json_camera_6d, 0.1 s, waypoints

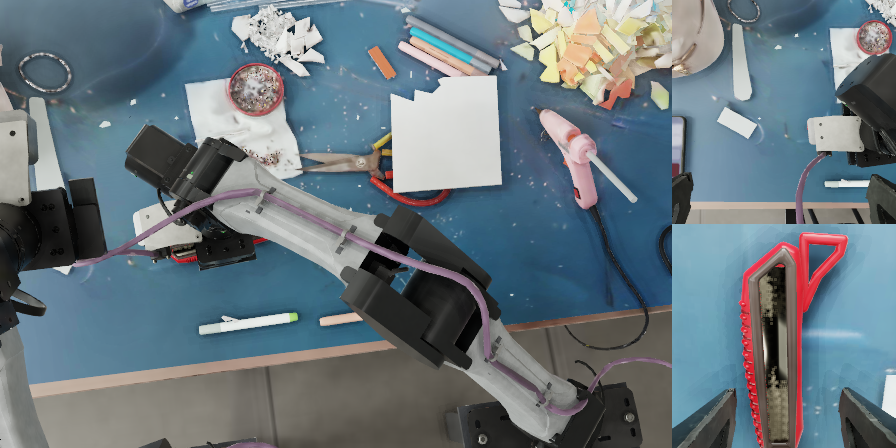R -145 14 1051, -11 25 96, -23 -95 22, 52. L -274 -13 769, -5 -26 97, 99 -12 2, 90. Camera 1056, 0 -21 -98
{"right": {"position": [-0.145, 0.014, 1.051], "rotation": [-0.967, 0.192, -0.165, -0.226, -0.949, 0.222], "gripper": 0.052}, "left": {"position": [-0.274, -0.013, 0.769], "rotation": [-0.111, -0.959, -0.261, 0.993, -0.120, 0.018], "gripper": 0.090}}

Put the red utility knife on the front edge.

{"right": {"position": [-0.149, 0.021, 1.060], "rotation": [-0.967, 0.194, -0.166, -0.227, -0.949, 0.217], "gripper": 0.053}, "left": {"position": [-0.274, -0.013, 0.769], "rotation": [-0.111, -0.959, -0.261, 0.993, -0.120, 0.018], "gripper": 0.090}}
